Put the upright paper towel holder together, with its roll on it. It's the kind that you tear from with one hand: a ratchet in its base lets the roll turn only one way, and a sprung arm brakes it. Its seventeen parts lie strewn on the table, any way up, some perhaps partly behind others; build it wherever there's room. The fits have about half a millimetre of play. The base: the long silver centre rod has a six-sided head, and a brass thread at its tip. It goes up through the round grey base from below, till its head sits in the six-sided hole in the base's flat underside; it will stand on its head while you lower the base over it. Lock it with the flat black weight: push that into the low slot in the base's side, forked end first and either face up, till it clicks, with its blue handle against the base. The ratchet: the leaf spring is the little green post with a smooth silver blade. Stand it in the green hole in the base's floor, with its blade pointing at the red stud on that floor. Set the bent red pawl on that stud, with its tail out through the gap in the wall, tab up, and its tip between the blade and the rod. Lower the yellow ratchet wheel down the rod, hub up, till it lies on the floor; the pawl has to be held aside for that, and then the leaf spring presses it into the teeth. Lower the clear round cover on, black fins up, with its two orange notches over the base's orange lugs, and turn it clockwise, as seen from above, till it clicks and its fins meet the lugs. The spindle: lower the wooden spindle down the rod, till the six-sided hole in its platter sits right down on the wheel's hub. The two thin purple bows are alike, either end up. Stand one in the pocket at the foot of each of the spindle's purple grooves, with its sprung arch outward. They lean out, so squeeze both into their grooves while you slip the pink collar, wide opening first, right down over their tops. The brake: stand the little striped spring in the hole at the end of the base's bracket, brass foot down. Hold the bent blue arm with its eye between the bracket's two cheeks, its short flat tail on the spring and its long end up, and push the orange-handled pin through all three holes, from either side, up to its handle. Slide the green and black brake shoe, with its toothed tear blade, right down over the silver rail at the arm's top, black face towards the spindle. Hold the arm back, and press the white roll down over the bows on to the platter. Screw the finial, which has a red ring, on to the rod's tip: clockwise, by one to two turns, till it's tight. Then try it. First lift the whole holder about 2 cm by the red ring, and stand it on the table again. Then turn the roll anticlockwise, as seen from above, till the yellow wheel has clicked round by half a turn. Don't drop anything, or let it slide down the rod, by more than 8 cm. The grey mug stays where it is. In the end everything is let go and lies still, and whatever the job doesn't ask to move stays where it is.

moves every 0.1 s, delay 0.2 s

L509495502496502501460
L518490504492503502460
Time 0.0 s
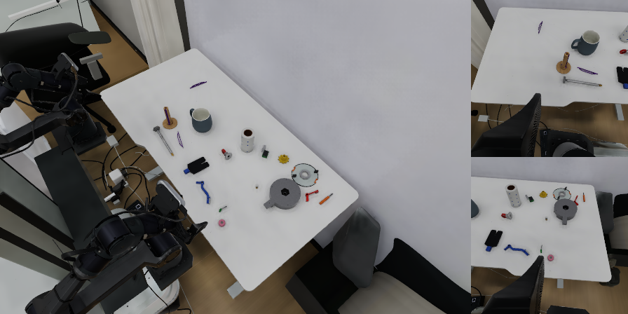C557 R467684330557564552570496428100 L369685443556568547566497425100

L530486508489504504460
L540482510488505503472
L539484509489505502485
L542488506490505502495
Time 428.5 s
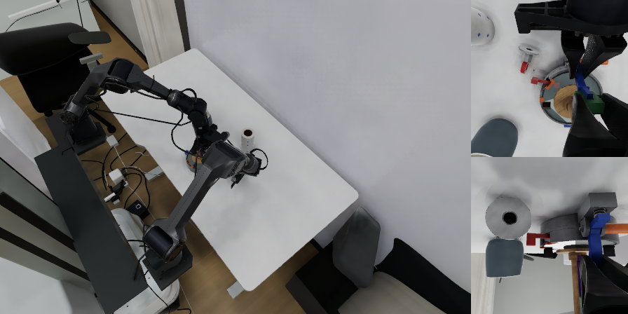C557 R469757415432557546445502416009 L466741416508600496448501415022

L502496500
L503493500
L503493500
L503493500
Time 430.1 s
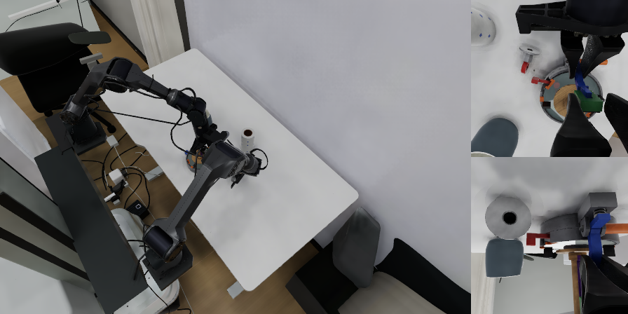C557 R469757415432557546445502416010 L466739416509599496448501415032

L521474512497490493540
L537478521496483487536
L547483526494479483517
L553493531493476480506
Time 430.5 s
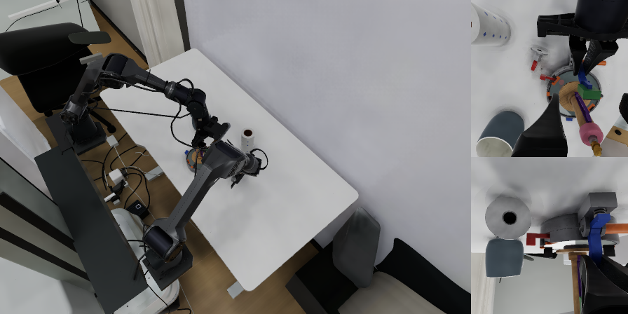C557 R469757415432557546445502416010 L471731420514599496455503411076

L554503534492475480500
L549517536492475482500
L545525537492476483500
L537525533493480485500
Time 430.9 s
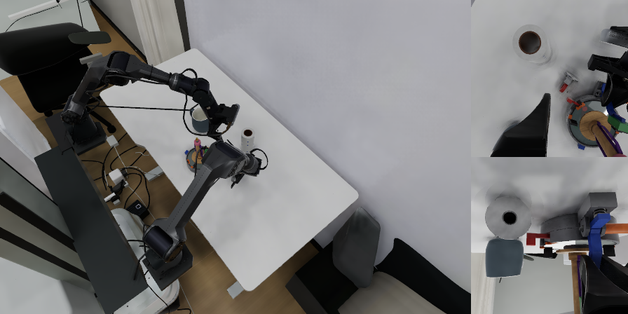C557 R469757415432557546445502416010 L487729432537593497480505402081

L531522528494483487500
L520513517495489491500
L512507506497494495500
L507503499498497497500
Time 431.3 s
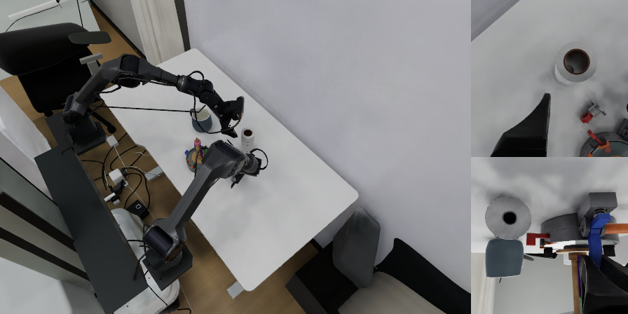C557 R469757415432557546445502416010 L496737443549587501499501400081

L505502497498498498500
L504503497
L504504497
L503503498
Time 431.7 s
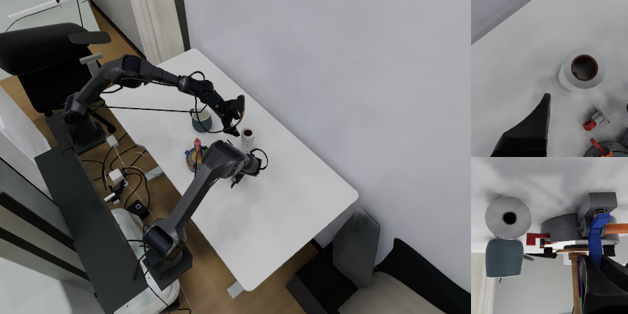C557 R469757415432557546445502416009 L497737443550586501501500400081

L502502498
L501501498
hold
hold
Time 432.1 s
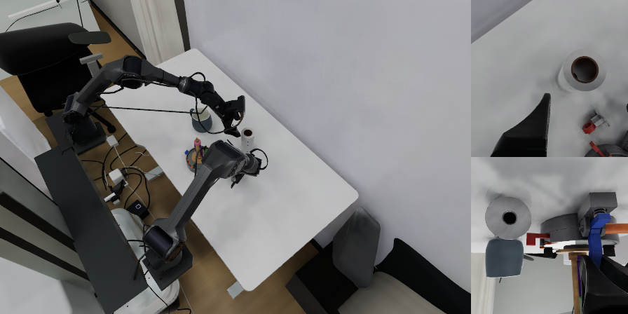C557 R469757415432557546445502416009 L498737443551586500502499400081

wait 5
L505505499500500500494
L511508498500500500494
L516514497
L516516497
L512516498
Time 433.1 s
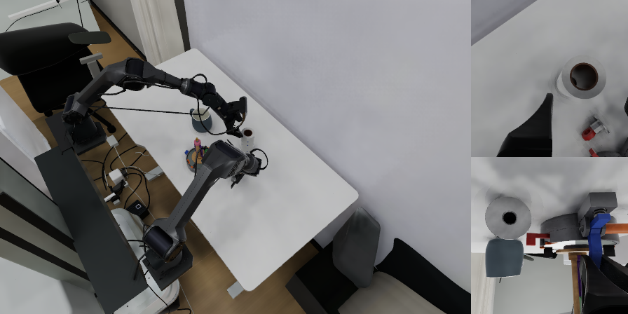C557 R469757415432557546445502416009 L502739442553585500502499400076

L508515499501501503500
L506513500501501503500
L504511501
L503510501
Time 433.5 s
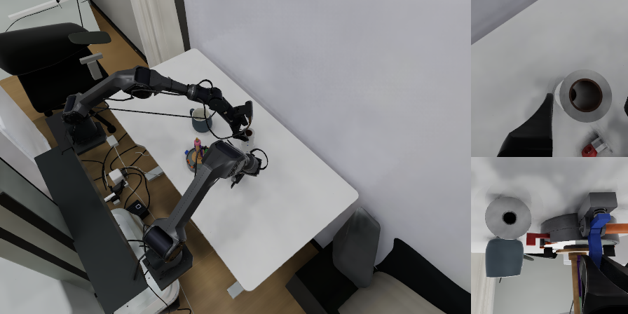C557 R469757415432557546445502416009 L507744441553585500502498400076

L501508501
L500508501
L500508501
L501508501
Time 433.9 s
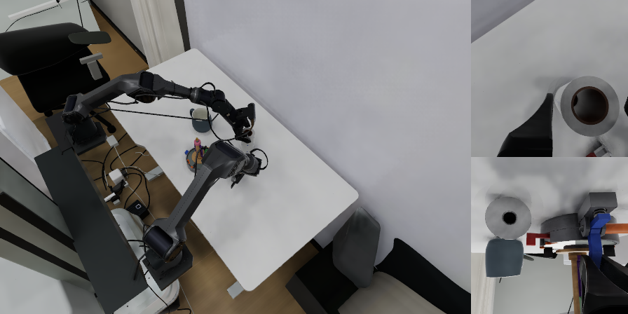C557 R469757415432557546445502416009 L509746441552585500502498400076

L499506501
L497504501
L496502501
L497501501
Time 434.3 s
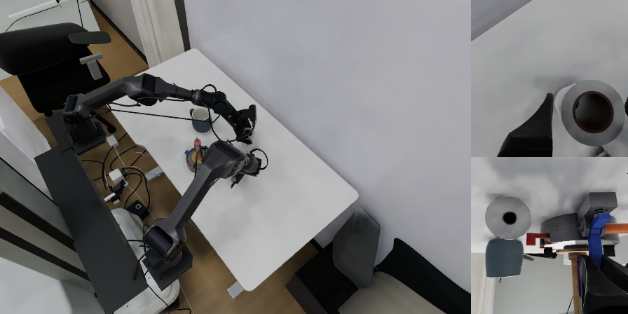C557 R469757415432557546445502416009 L509748441552585499502498400076

L497502501
L497501501
L497502501
L498501501
hold
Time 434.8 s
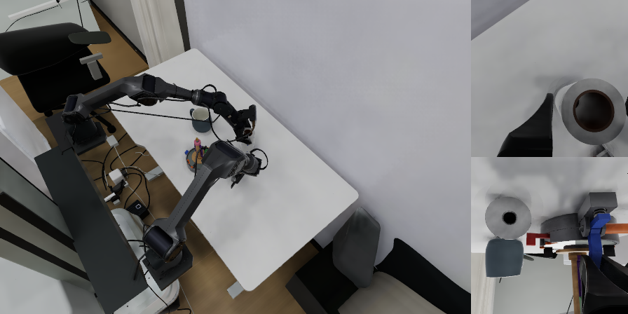C557 R469757415432557546445502416009 L509748441551586500502499400076

L499500500500501500460
L500500500500501500460
L500500500500501499460
L500500500500500499460
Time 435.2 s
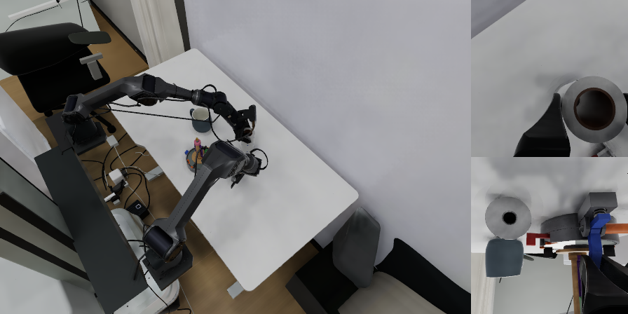C557 R469757415432557546445502416009 L509749441551586500502499400058

L500500500500500500460
L500500500500500500460
hold
hold
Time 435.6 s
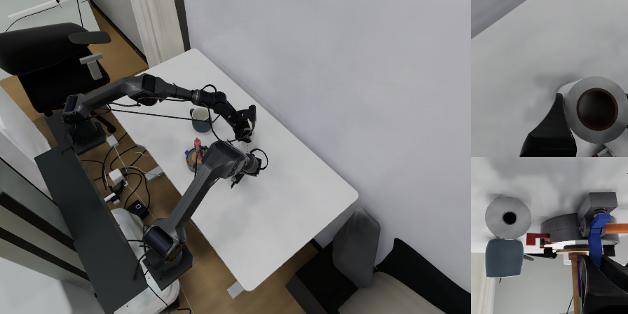C557 R469757415432557546445502416009 L509748441551586500502499400058

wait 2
L500492500
L499483501
L498466500500501500490
L497450499501503499490
L489436496502510499490
L481430492502516499490
L468435487502523501490
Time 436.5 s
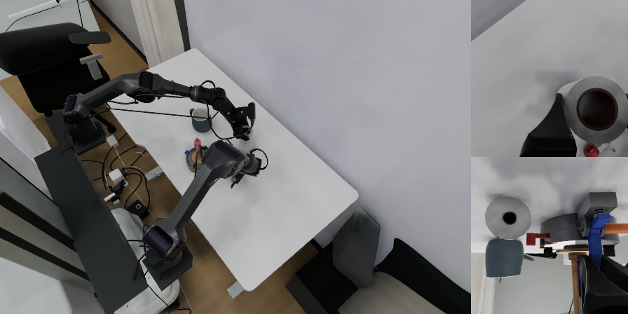C557 R469757415432557546445502416009 L506740441549587499498500400058

L458441486502527502490
L451447483501528502490
L449449482500529501490
L447452480499528499490
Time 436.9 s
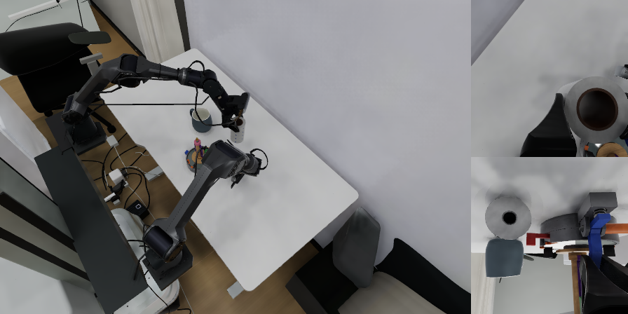C557 R469757415432557546445502416009 L494721435544589487469501405058

L446453479499528497490
L445456477498528496490
L444458477498528495490
L448471478497524495490
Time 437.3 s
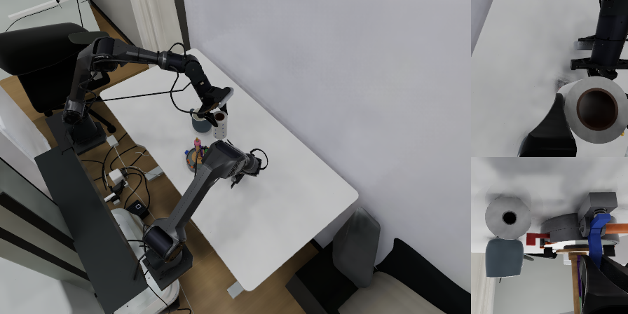C557 R469757415432557546445502416009 L476708429538589473441501419058

L452483481497520497490
L465501488497511500490
L476512494498505502490
L488509499
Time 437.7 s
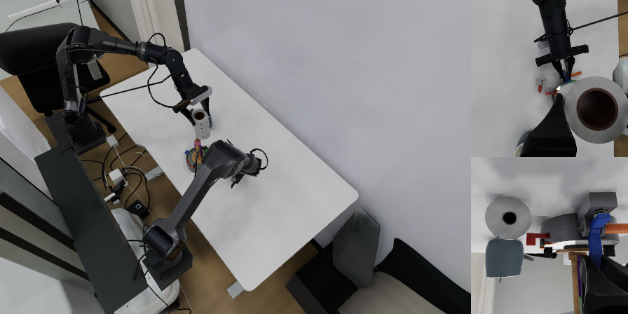C557 R469757415432557546445502416009 L460702422533587462423501437058

L497502501
L503495502
L504493502499498498490
L503493501
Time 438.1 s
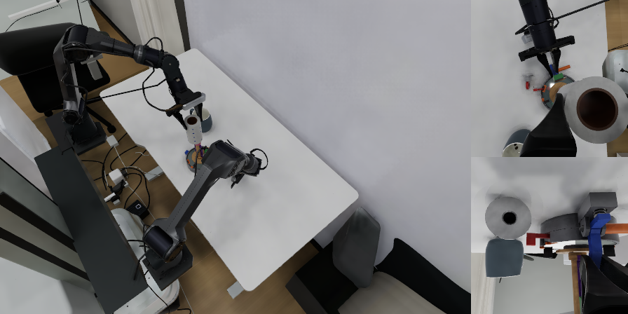C557 R469757415432557546445502416009 L456706421529587461422498438058

L503493501
L503494501
L502495501
L502496501
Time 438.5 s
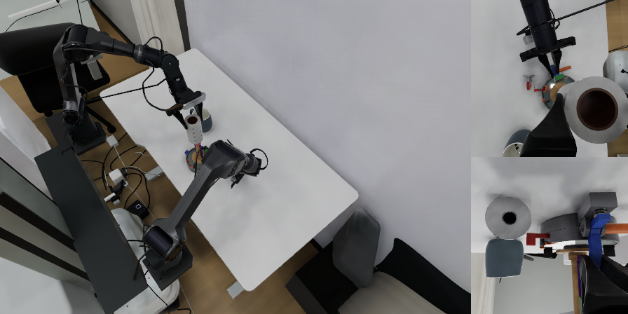C557 R469757415432557546445502416009 L456705421530587461422498437058

L501497500
L501498500
hold
hold
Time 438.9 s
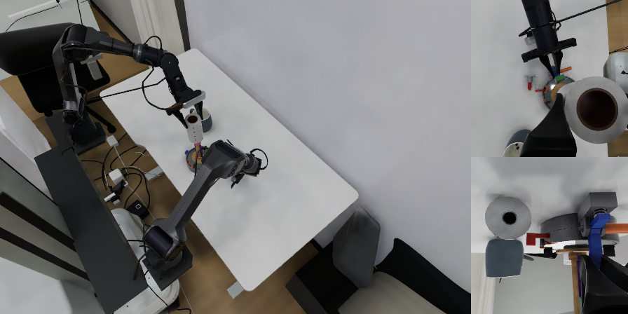C557 R469757415432557546445502416009 L457705422530587461422499437058

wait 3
L500502500
L500505500
L500508500
L501511500
L499512500
L498515500
L497517500
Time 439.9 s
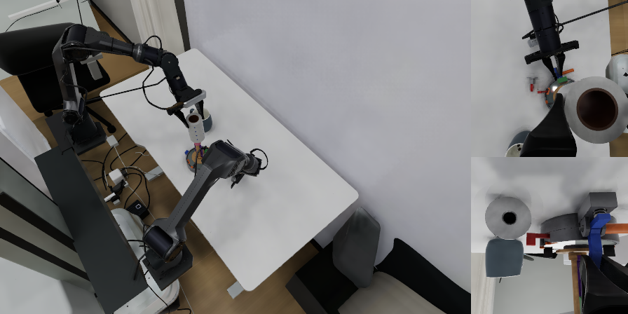C557 R469757415432557546445502416009 L458704422533586461423500436058

L497517500
L497517500
L497517500
L497515500
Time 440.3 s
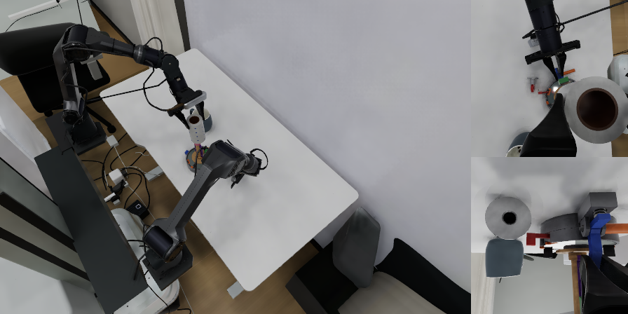C557 R469757415432557546445502416009 L458706422533586461423500436058

L497514499
L496512499
L496511499
L496511500
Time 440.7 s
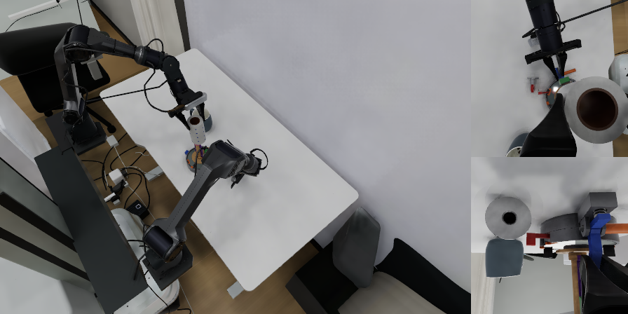C557 R469757415432557546445502416009 L458707422533586461423500436058

L496511500
L496509500
L498506500
L499502500
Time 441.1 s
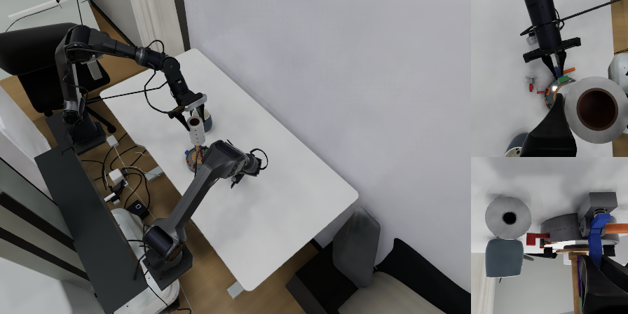C557 R469757415432557546445502416009 L457709422531586461423499437058

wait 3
L500503500
L500506500
L500508501
L500509501
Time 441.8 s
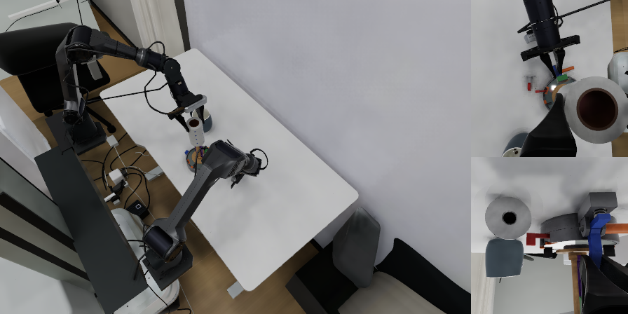C557 R469757415432557546445502416009 L457710422531587461423499437058

L500509500
L500507500
L500507500
L500507500
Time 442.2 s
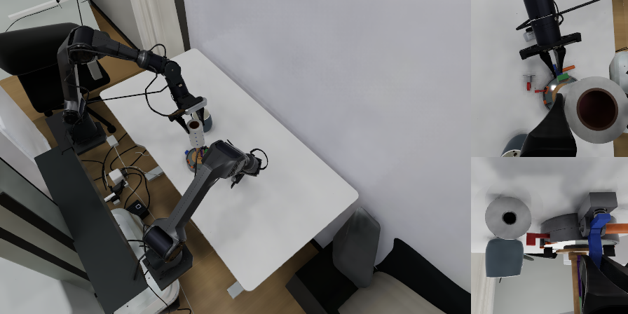C557 R469757415432557546445502416009 L457713422531587461423499437058

L500505500
L500503500
hold
hold
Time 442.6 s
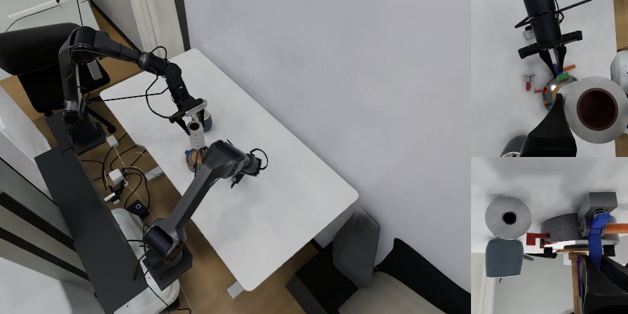C557 R469757415432557546445502416009 L457715422531587461423499437058

hold
L500504500
L500508500
L500514500
L501518500
L501521501
L500528501
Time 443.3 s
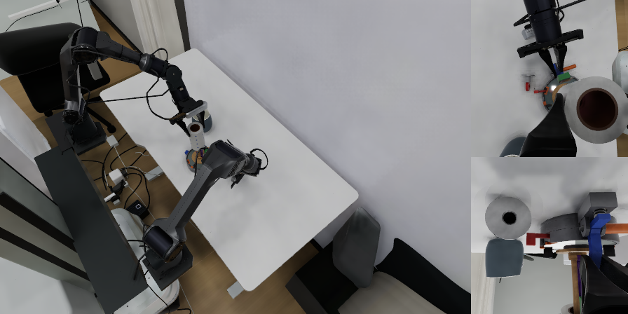C557 R469757415432557546445502416009 L458717421532586460423499437058

L499532502
L498536503
L497543503502500502490
L495549505504501503490
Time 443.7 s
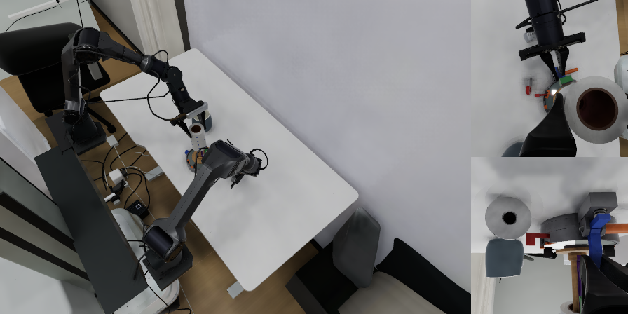C557 R469757415432557546445502416009 L459718421534584458423499436058

L494544505503501503490
L495533503503501502490
L495525503503501502490
L495522503502501503490
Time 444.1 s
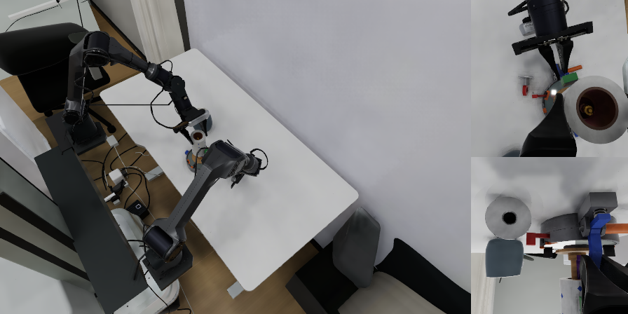C557 R469757415432557546445502416009 L459730421533584458423499436058

L494523503502501503490
L495520503502501502490
L495519503502501502490
L495519503502501502490
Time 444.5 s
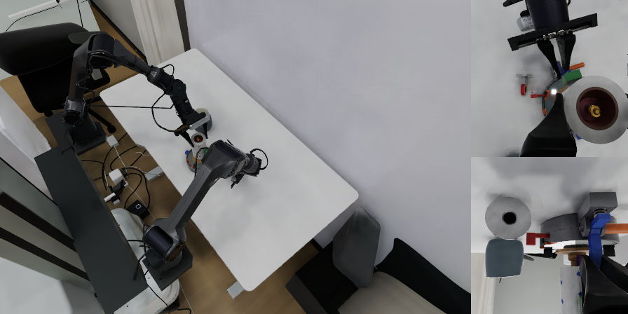C557 R469757415432557546445502416009 L459733421533585458423499436058

L495518503502501502490
L495518502
L495518503502500502490
L495517503502500503490
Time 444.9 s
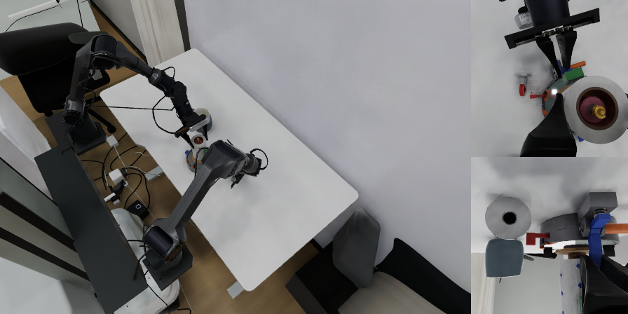C557 R469757415432557546445502416009 L459735421533585458423499437058

L495515503502500503490
L495513503502500502490
L495513503502501502490
L495512503502501502490
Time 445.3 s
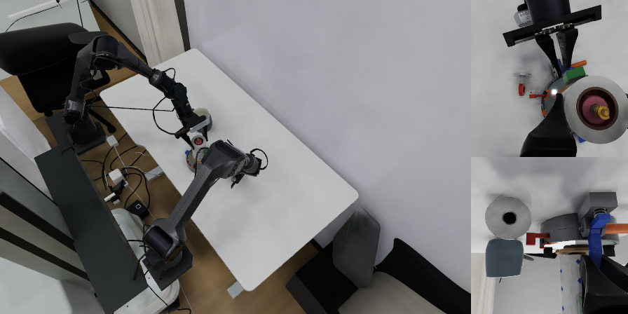C557 R469757415432557546445502416009 L459737421533585458423499436058

L495512502502501502490
L495511502
L495509502
L496508502
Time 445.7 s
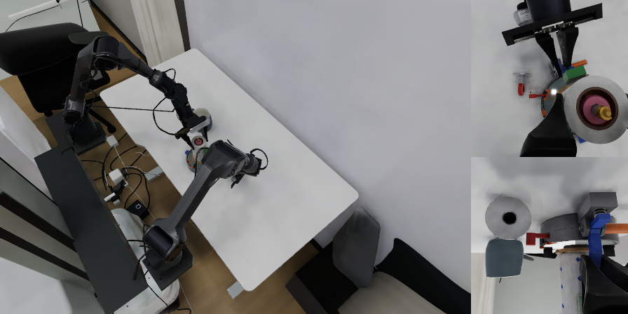C557 R469757415432557546445502416009 L459737421533585458423498436058

L496508502
L496508502
L495508503
L494509503
L493509503
L492509503
L492510503
L493509503
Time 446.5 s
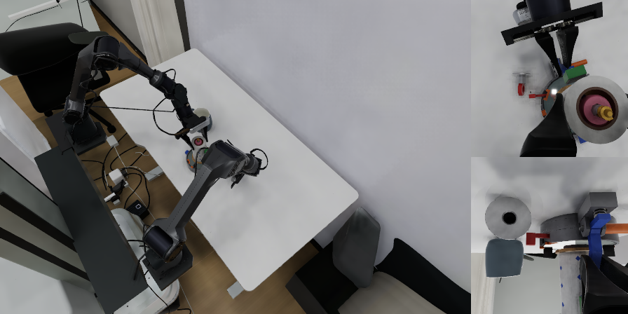C557 R469757415432557546445502416009 L459738421533585458423499437058

L493509503
L493509503502500503490
L493509503502500503490
L493509503
L493509503
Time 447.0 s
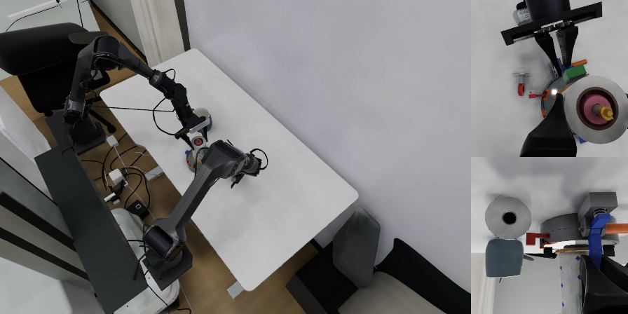C557 R469757415432557546445502416009 L459738421533585458423499437058

L493509503
L496505501501500501490
L499502500500500501490
L498502500500500501520
L498502500500500501520
L498502500500500501517
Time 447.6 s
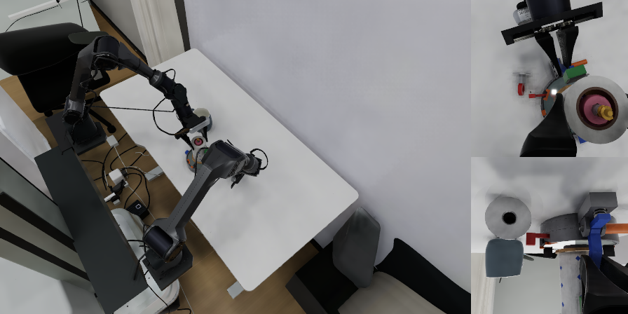C557 R469757415432557546445502416009 L459738421533585458423499436060

L499498499
L499495497
L499495497
L499495497
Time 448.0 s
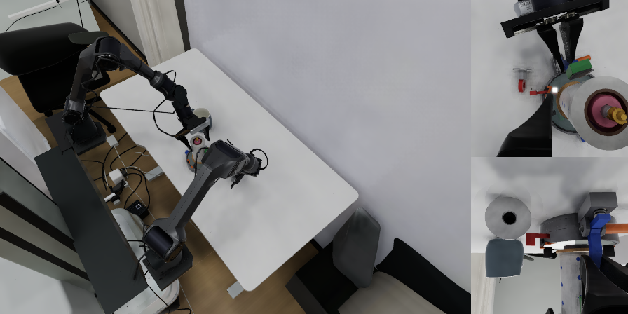C557 R469757415432557546445502416009 L458740422533586460424499436076

L499495497
L499496497
L499496498
L500496499
L501497500
hold
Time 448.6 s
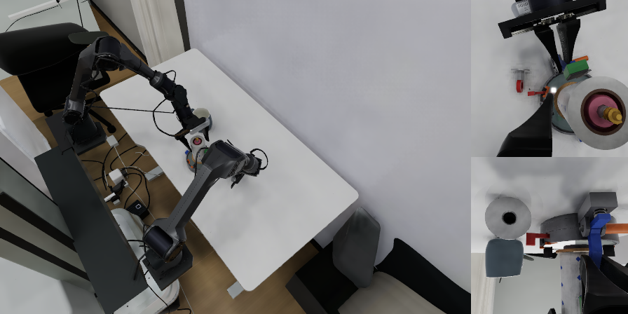C557 R469757415432557546445502416009 L458739421532585459423498436076

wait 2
R498501501498500496491
R496501502495500493491
R498502501495500493491
R499501501497500495491
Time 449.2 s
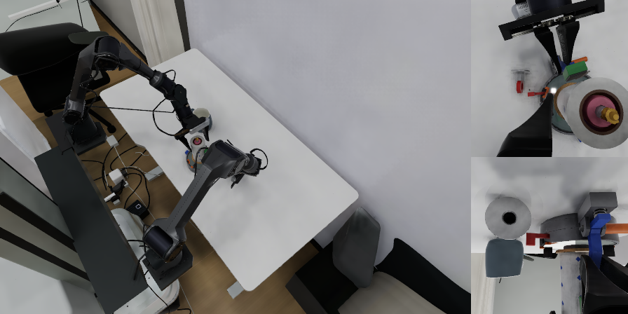C557 R469757415433559545446502416009 L458739421532585459423498436076

hold
hold
R500501500499500499514
R500501500499500499514
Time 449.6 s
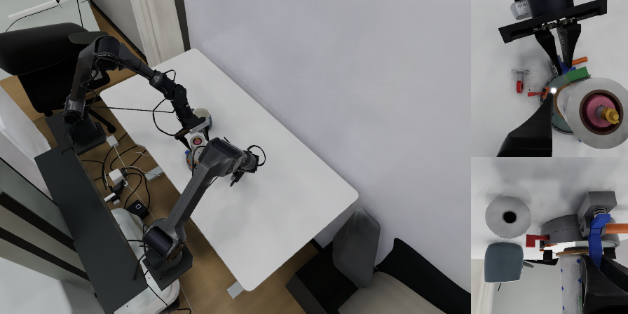C557 R468758416435562543445501416009 L458739421532585459423498436076

R500500500500500499511
R501503499
R501505498
R500506498
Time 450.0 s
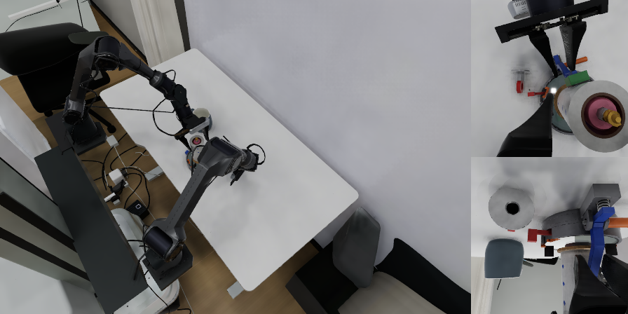C557 R468756416435562544446503416022 L458739421532585459423498436076

R501505498
R500505498
R500504498
R500504499
R500503499
hold
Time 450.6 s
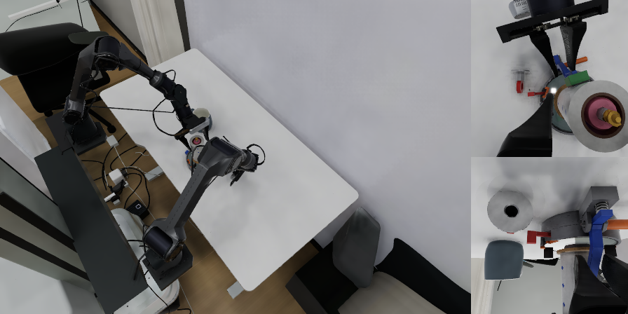C557 R468757416435563543446502416022 L458739421532585459423498436076

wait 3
R505496497 L498496502
R510493494 L496492504
R516488490498501499500 L492485508
R522483487496501498500 L488481510
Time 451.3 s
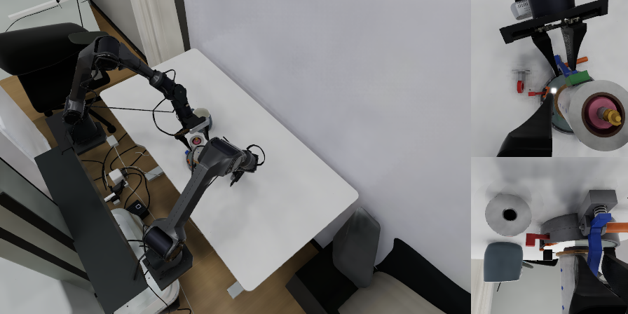C557 R469757416435563543446502416022 L458738422533585459423499436076

R525486494488505493540 L486481509
R526492502481508488540 L486483508
R531498520477516480526 L489491504
R536500535476522474506 L492498501
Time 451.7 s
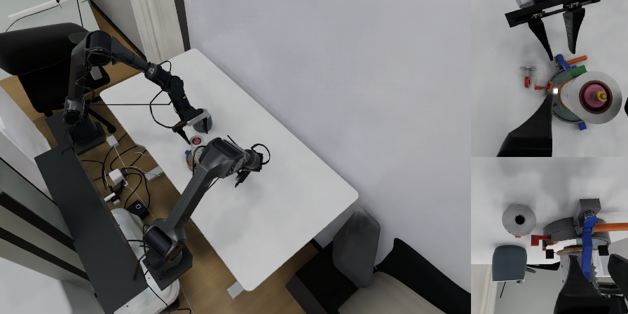C557 R476755413441571539442496419056 L456730426534585460423500436076

R534496540483523474500 L493502499
R531491539489522477500 L494503498
R522491525496514485500 L495503498
R515491514499508492500 L495503498
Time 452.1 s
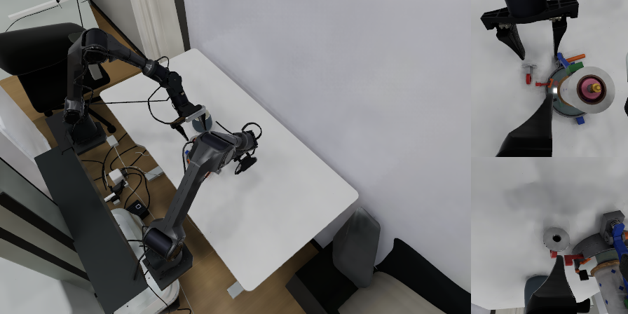C557 R484756423470591529426497433062 L456729427534585459423500436076

R509493507501503496500 L496503498
R507493505 L497502499
R506493505
R506493505
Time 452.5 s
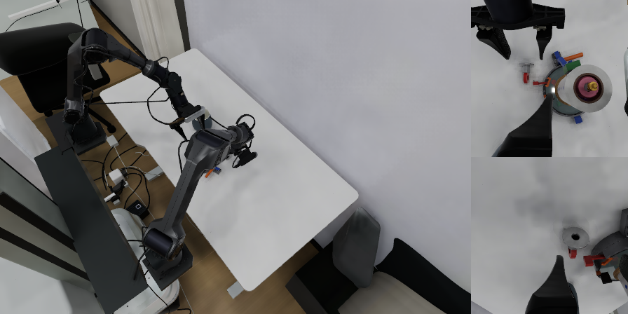C557 R487756425476593529422499438062 L454729426533585459423499436076

R505493505
R503495504
R502497502
hold
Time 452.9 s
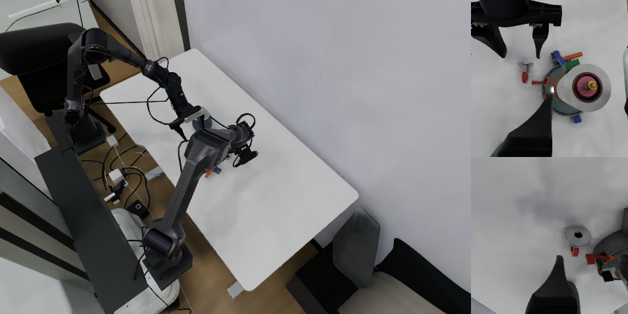C557 R488754426478593530421501438062 L454730426533585459423498436076

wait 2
R500507500
R501515500
R500523501
R498529500
R496527500499500502500
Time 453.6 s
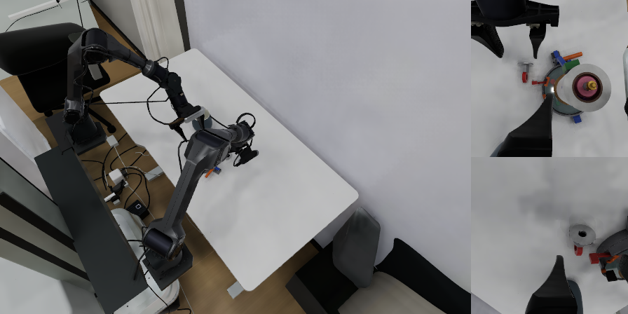C557 R489756427479593530421502438062 L454730426533585459423498436076

R495523501
R496519502
R496516503
R496514502
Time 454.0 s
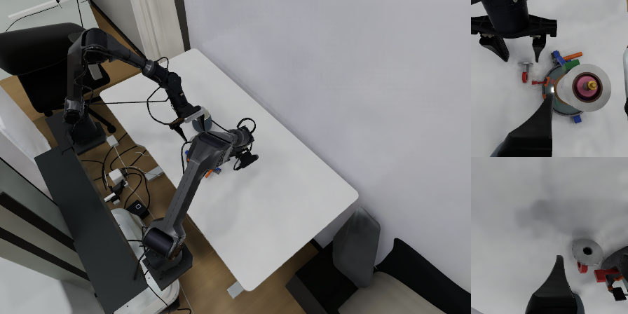C557 R488763427478593530421501439062 L454730426533585459423498436076

R495512501
R494512502
R494513502
R494512502
